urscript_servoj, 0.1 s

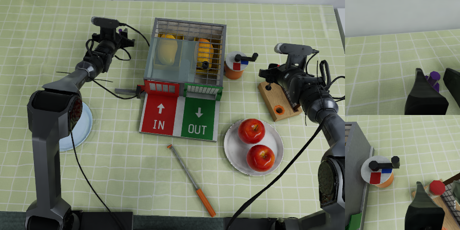R joints -1 96 -59 -1 13 7, 447 -302 132, 68 -4 -73, -8 -100 -2, 46. L joints -10 136 -95 6 -12 -6, 639 211 52, 89 -12 -45, -14 -99 -1, 35. Camera -6 0 850, 38 2 -92, 4 -100 0
servoj([-0.0126, 1.6701, -1.0251, -0.0096, 0.2185, 0.1255]) # right
rq_move(138) # right
servoj([-0.1698, 2.3703, -1.6522, 0.1022, -0.2132, -0.1087]) # left
rq_move(166) # left

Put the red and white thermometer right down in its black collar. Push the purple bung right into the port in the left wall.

servoj([-0.0126, 1.6701, -1.0252, -0.0096, 0.2181, 0.1268]) # right
rq_move(149) # right
servoj([-0.1700, 2.3803, -1.6587, 0.1138, -0.1927, -0.1215]) # left
rq_move(173) # left
